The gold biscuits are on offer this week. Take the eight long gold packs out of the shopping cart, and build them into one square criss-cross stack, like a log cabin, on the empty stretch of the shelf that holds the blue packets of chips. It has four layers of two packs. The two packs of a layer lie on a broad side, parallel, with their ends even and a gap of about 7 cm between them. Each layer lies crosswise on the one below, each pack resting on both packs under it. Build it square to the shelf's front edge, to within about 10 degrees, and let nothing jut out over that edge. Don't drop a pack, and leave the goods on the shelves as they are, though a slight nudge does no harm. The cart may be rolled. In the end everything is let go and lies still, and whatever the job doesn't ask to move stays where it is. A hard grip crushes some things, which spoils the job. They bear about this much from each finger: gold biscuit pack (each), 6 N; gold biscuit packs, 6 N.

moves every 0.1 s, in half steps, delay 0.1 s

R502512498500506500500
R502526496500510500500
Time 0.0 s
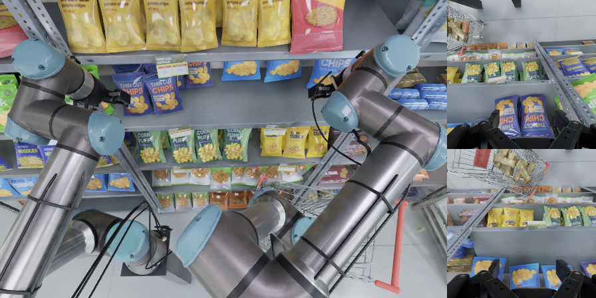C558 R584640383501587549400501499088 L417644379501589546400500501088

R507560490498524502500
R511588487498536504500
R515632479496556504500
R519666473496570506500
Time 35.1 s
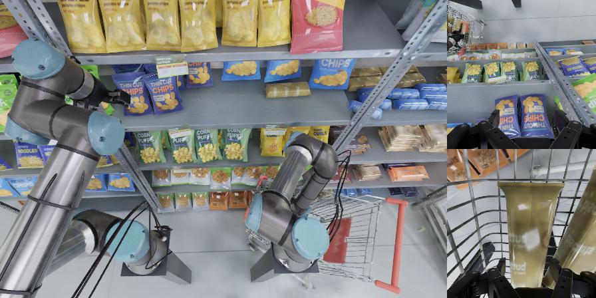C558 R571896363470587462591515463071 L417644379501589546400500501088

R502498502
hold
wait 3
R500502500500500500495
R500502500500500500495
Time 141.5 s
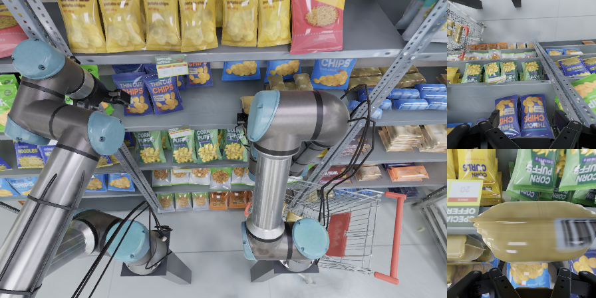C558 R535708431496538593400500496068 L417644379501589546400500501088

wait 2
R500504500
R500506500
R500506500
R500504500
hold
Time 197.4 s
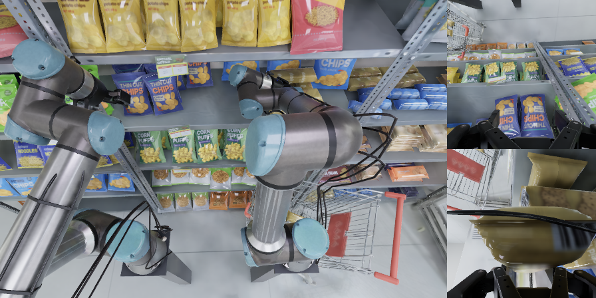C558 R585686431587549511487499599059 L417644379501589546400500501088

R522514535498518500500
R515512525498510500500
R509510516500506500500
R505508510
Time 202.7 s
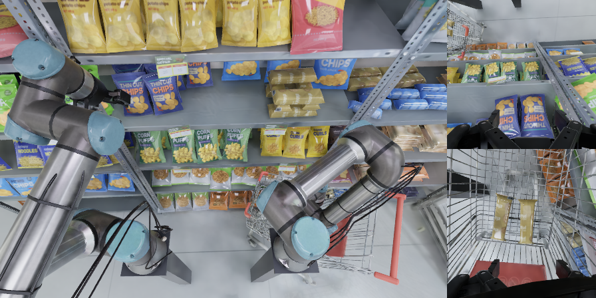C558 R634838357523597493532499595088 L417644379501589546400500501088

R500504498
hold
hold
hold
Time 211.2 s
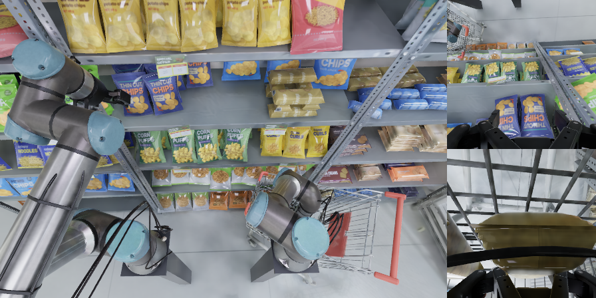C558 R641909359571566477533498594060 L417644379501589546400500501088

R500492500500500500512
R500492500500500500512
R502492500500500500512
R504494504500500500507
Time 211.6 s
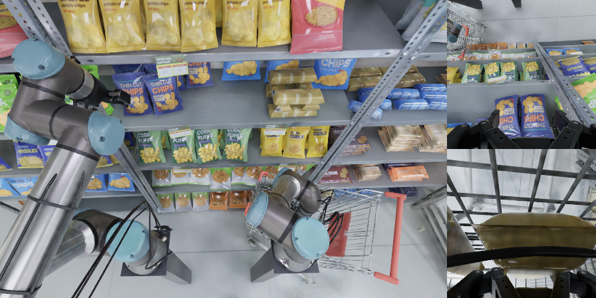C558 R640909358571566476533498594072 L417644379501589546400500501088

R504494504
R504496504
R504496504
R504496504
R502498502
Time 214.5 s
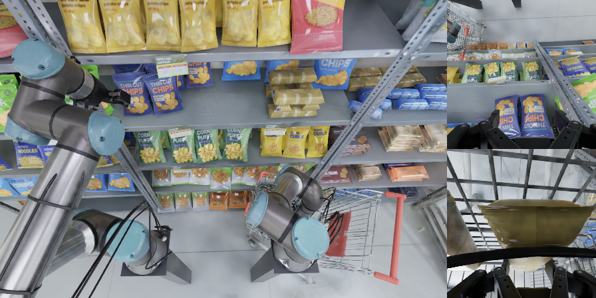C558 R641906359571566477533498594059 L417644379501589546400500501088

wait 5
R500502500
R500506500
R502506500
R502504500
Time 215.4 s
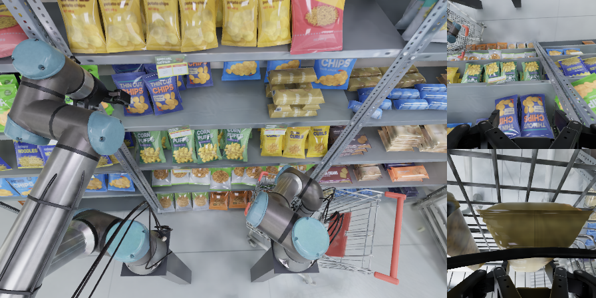C558 R641906359571566477533498594059 L417644379501589546400500501088

hold
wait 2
R500504502
R500506502
R500506502
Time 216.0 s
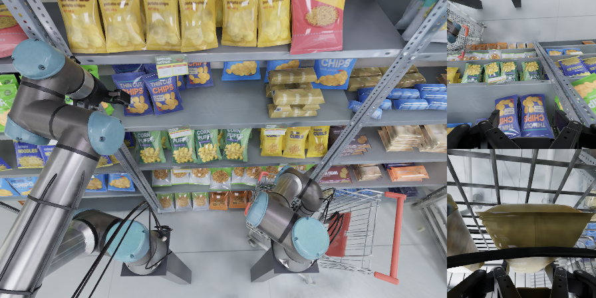C558 R641907359571566477533498594059 L417644379501589546400500501088

R500504502
hold
hold
hold
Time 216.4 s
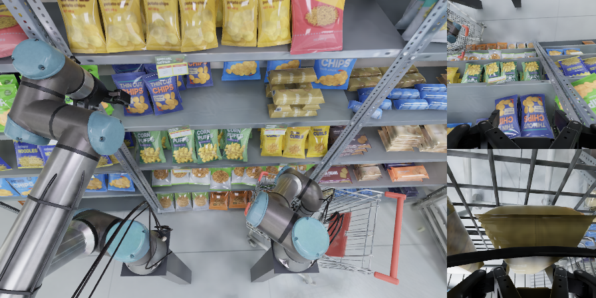C558 R641907359571566477533498594059 L417644379501589546400500501088

R498502500
hold
hold
hold
hold
hold
R498502500
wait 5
R498502500
R498504500
hold
hold
hold
hold
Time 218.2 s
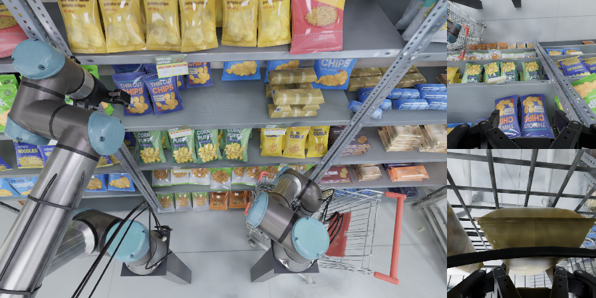C558 R641908359571566477533498594060 L417644379501589546400500501088

hold
R500496500
R500490500
R500488500
R502486502
R504486504
R504488504
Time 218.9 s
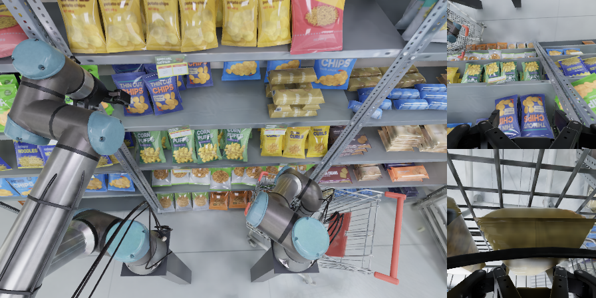C558 R640907358571567476533498594060 L417644379501589546400500501088

R504492504
R504494504
R504494504
R506494504
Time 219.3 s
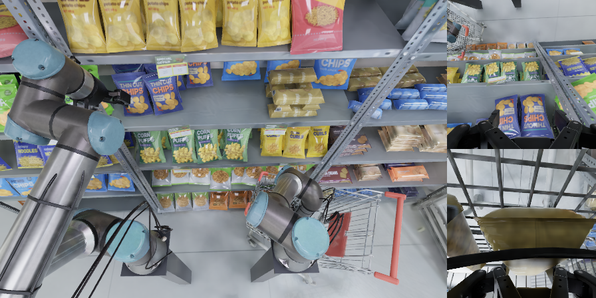C558 R641906358571567476533498594060 L417644379501589546400500501088

R504496504
R504496504
hold
hold
hold
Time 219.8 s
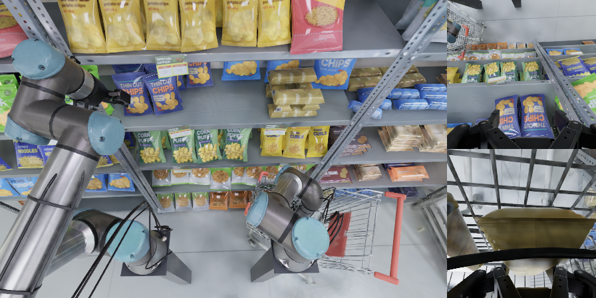C558 R641906359571566477533498594060 L417644379501589546400500501088

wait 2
R500496498
R500488498
R502470496
R506454496
R506422498
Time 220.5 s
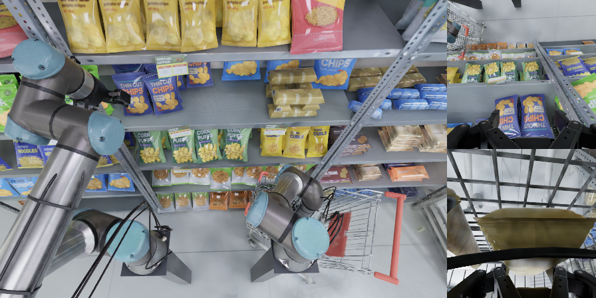C558 R641904359571566476533498594060 L417644379501589546400500501088

R504396500
R500358506
R495330510
R489302515500498500500
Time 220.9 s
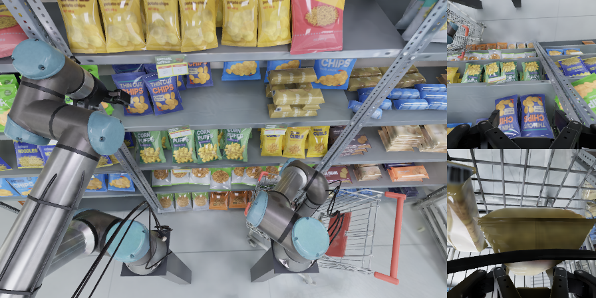C558 R642890359571566476533498594060 L417644379501589546400500501088

R485280519
R481264523500496498500
R479254525500494498500
R477248529500492498500
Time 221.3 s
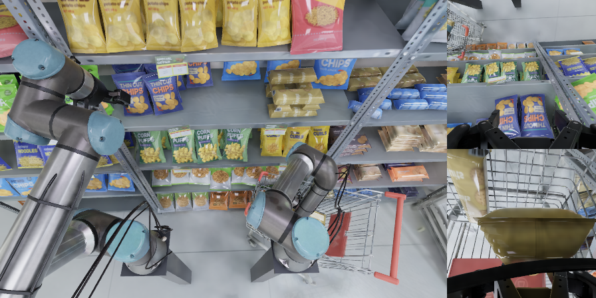C558 R640864361571566477532498595060 L417644379501589546400500501088

R476246531500488496500
R478246533500486496500
R480246535500482494500
R482246535500480494500
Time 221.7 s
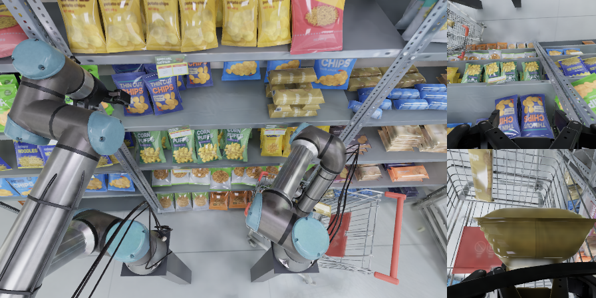C558 R638834365573565481527498596060 L417644379501589546400500501088

R482246537500478492500
R484246537500476492500
R484246539500476492500
R482248543498472492500
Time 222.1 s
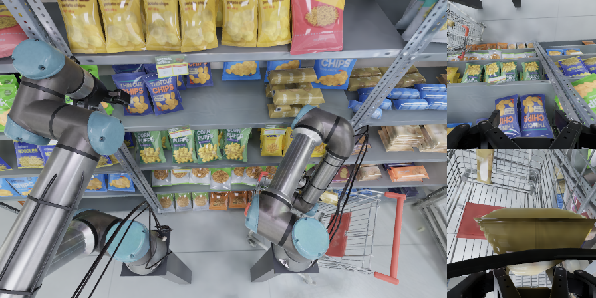C558 R636803370577563488518497598060 L417644379501589546400500501088

R482250547498468492500
R479252555498462492500
R477256563498456494500
R476260573500448494500
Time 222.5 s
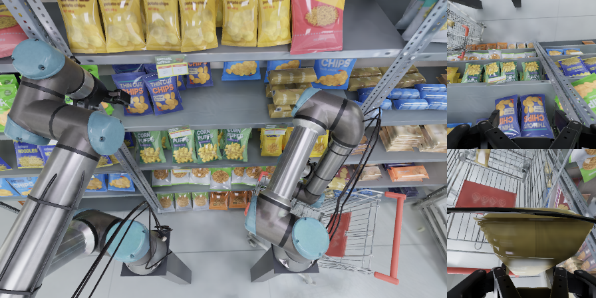C558 R635773376580560498505497600060 L417644379501589546400500501088

R474262579500442494500
R474264585500438494500
R471266589500436494500
R471266591500434492500
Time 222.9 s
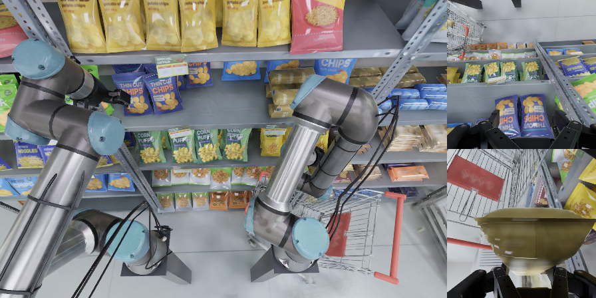C558 R632744386579558517481497598060 L417644379501589546400500501088

R471268591500434492500
R469270593500432492500
R467272592498432492500
R461280600500428494500
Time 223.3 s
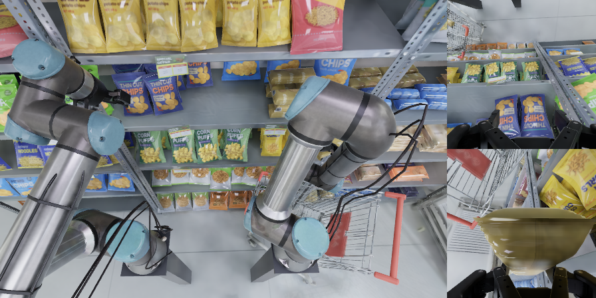C558 R629716398573556539454498589060 L417644379501589546400500501088

R454286608500424494500
R446302617500418496500
R437314627500412496500
R427340636500408498500
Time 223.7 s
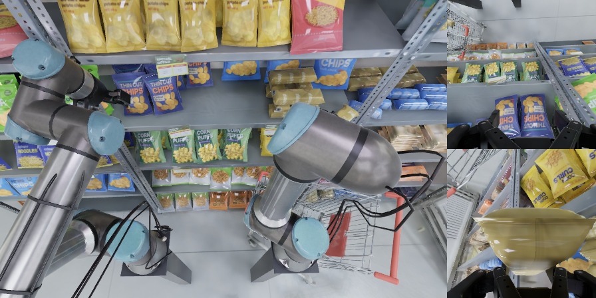C558 R623692411558555560428499570060 L417644379501589546400500501088

R421362642502406498500
R414394646502410498500
R412418650502412500500
R414450648502420500500
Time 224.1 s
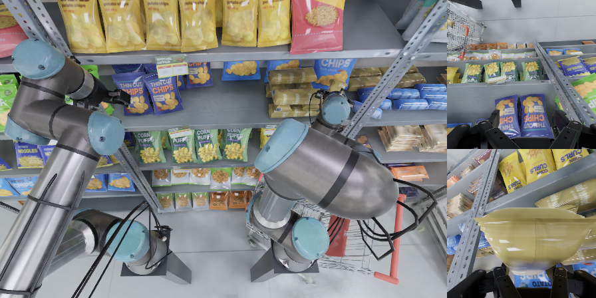C558 R614676429532555577407500538060 L417644379501589546400500501088

R418476646500426500500
R427496632500436500500
R434510623500446500500
R447518599500458500500
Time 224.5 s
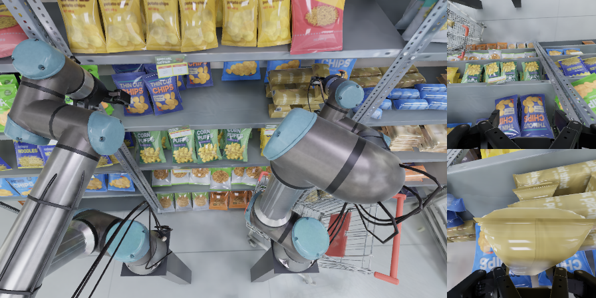C558 R605673446508555583400500509060 L417644379501589546400500501088

R460522582500468500500
R473522559500478500500
R482520539500486500500
R489516525500492500500
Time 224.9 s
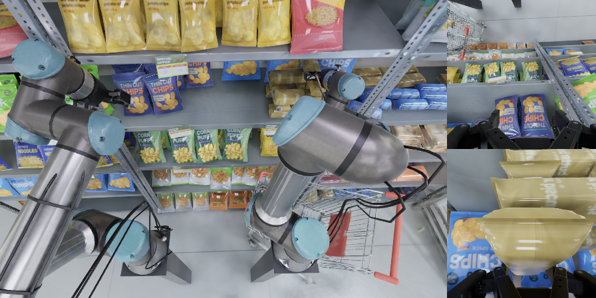C558 R601676455497555584400500497060 L417644379501589546400500501088

R493514516
R495508510
R496506506
R496504504
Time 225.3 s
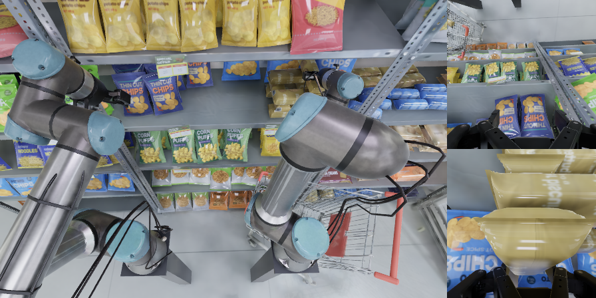C558 R600677456496555584400500495060 L417644379501589546400500501088

R498502502
hold
hold
R498502502500500502511
R498502502500500502511
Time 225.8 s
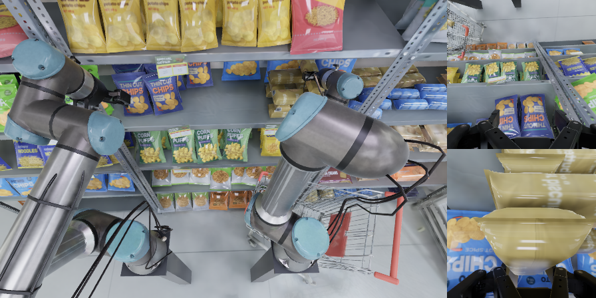C558 R600677456496555584400500495060 L417644379501589546400500501088

R498500500500500500511
R500498500500500500511
R500496494500500500507
R501492488
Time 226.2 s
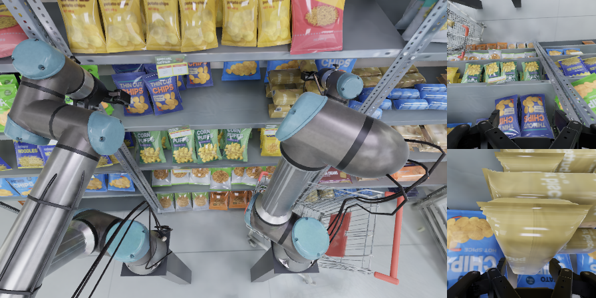C558 R600677457495555584400500495070 L417644379501589546400500501088

R501484474
R502478460
R503484434498506500518
R505490410496512500518
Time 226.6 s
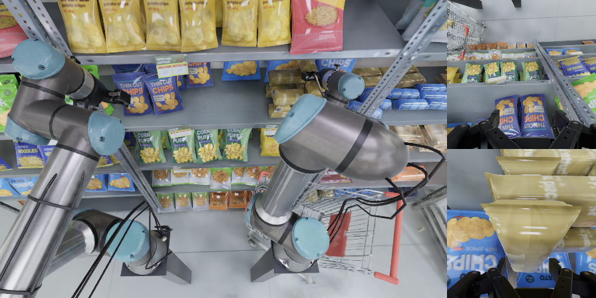C558 R600675453495555584400500495070 L417644379501589546400500501088

R508514378490522501518
R509536354486532501518
R514574335480544503511
R517604323478554505500
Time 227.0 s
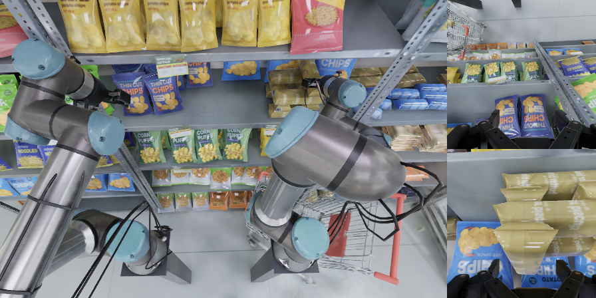C558 R600677439503558581400499505088 L417644379501589546400500501088

R523634323476562509500
R527652329475570511500
R534670342475576515500
R539684354477582517500
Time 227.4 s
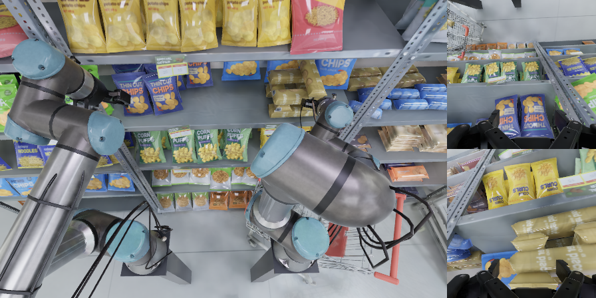C558 R603694418521567571405497531088 L417644379501589546400500501088

R543692366477586521500
R546700374479590521500
R548702378479592523500
R548704380479594523500
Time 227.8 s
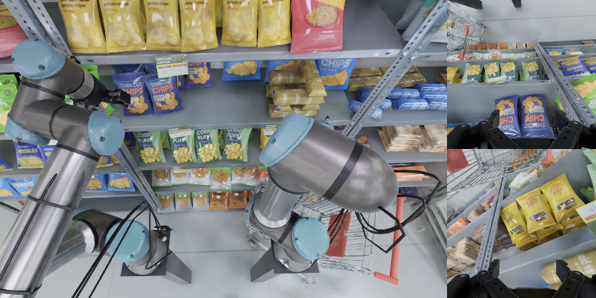C558 R609717403538575554423494563088 L417644379501589546400500501088

R548706380479594523500
R546706380479594523500
R544706382479592523500
R544706382481592523500
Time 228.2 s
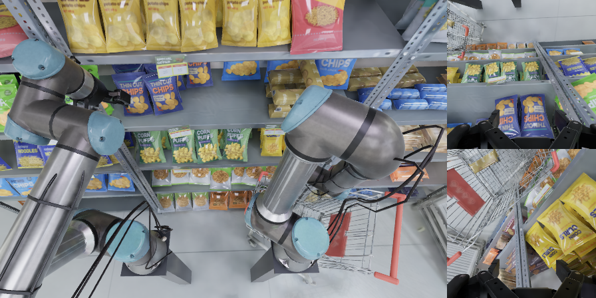C558 R615742389546584530453494588088 L417644379501589546400500501088

R542708386483592523500
R542710390487592521500
R537714396493592522500
R535718402497592520500
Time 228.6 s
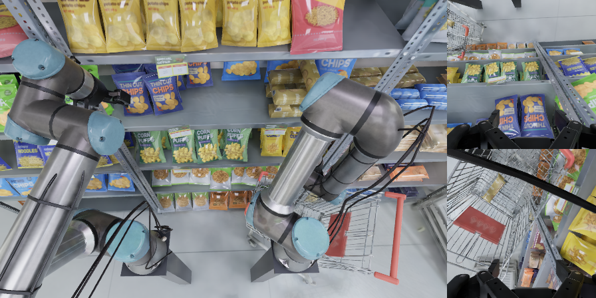C558 R620767376544589507490497599088 L417644379501589546400500501088

R531720405499592520500
R531722407501594520500
R529722409503594520500
R527722409503596520500
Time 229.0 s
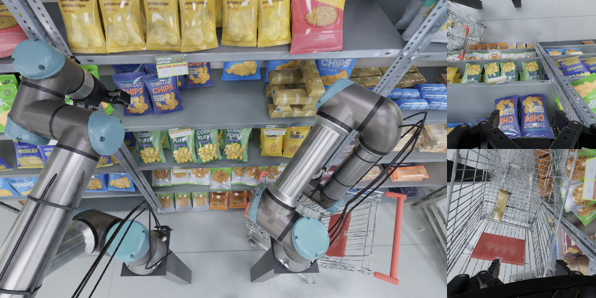C558 R624794366536593491529498596088 L417644379501589546400500501088

R527720411505594520500
R524716413505592520500
R522694423505582518500
R518674431503574516500
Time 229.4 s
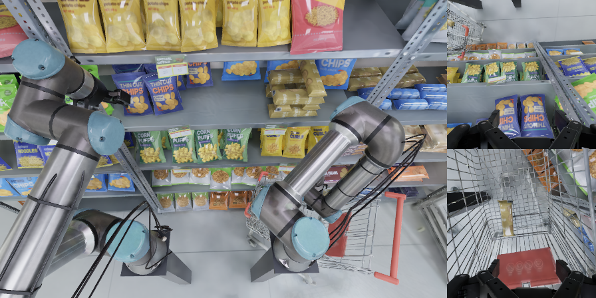C558 R628820356523596482563500578088 L417644379501589546400500501088

R513636445501556512500
R510604458501544510500
R505568472500528506500
R503540482500516504500
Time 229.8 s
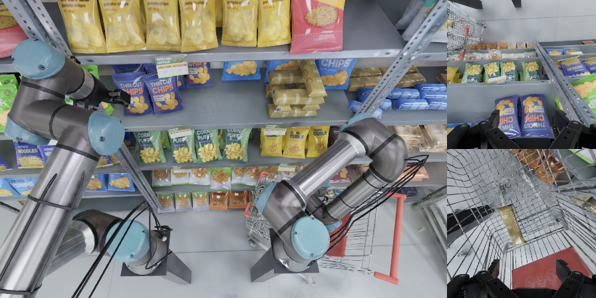C558 R630836349513597478579503561088 L417644379501589546400500501088

R501522490500510502500
R500510494
R500506496
R500502496
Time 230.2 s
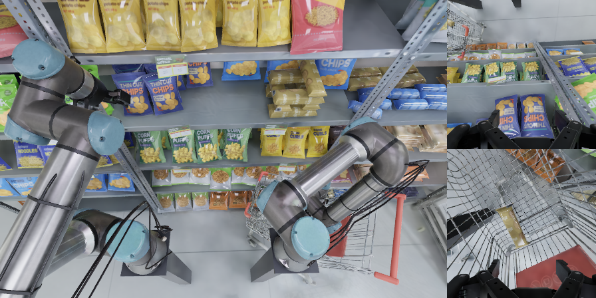C558 R630838349512597478581503558088 L417644379501589546400500501088

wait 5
R494512496496498498500
R490526492492498496500
R479560481483498489500
R471590473475496485500
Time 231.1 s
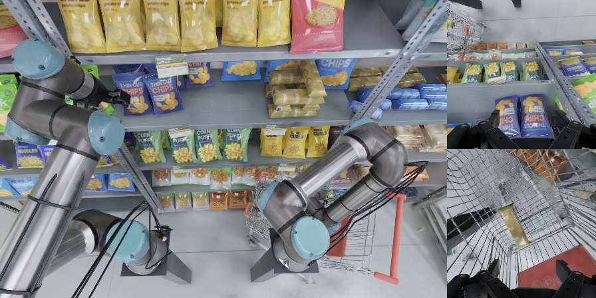C558 R629840347512596476582504558088 L417644379501589546400500501088

R458628460465496478500
R448654451457496474500
R445672447453496472500
R445680447453496472500
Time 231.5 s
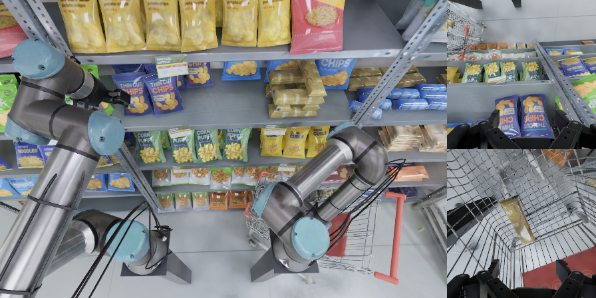C558 R624856342521590462581506558088 L417644379501589546400500501088

R454678456461496474500
R464672464469496478500
R475656477481496485500
R485640485488498491500
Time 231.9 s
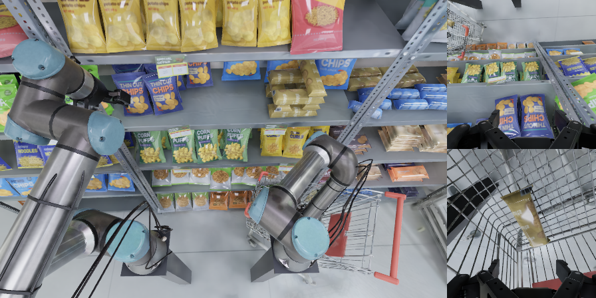C558 R619877337530580449581507558088 L417644379501589546400500501088

R492610494494498496500
R496584498
R498554500
R500532500
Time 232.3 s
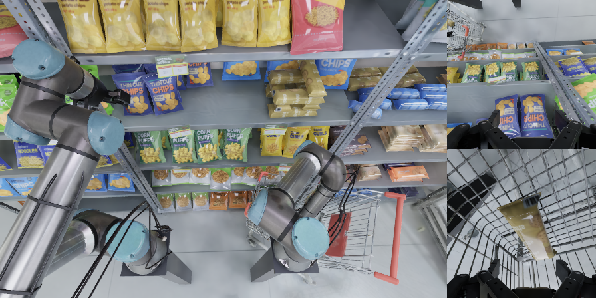C558 R618889336531579447581507558088 L417644379501589546400500501088

R500516502
R500508502
R502504502
hold
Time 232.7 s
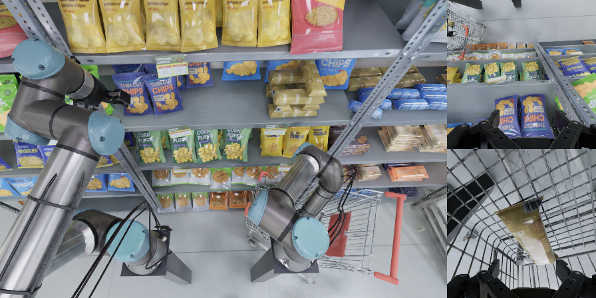C558 R617892336532579447581507559088 L417644379501589546400500501088

hold
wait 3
R498506500
R498514500
R494530502
